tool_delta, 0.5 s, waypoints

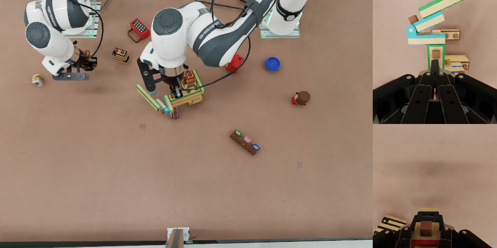R -402 928 568, 3 96 28, -100 3 0, 32. L -33 808 397, 1 100 0, -35 1 94, 1. Camera 1050, 1 95 32, 100 -2 0

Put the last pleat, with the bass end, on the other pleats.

R433436496475500427468 L500500500500500500499
